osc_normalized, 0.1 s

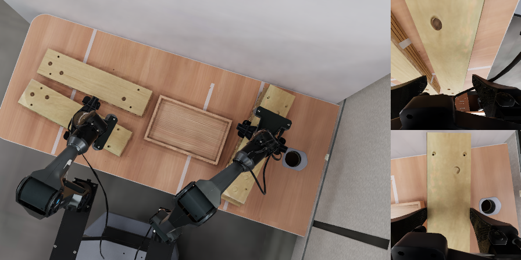R 365 -339 97, 24 -3 -97, -13 -99 0, 91. L 222 226 83, 6 47 -88, -99 13 0, 99. Camera 137 -197 1521, 12 4 -99, 33 -94 0

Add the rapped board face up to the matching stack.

[-0.002, 0.009, 0.007, -0.002, -0.008, 0.000, -0.02, 0.000, 0.000, 0.000, 0.003, -0.004, 0.005, -1.00]
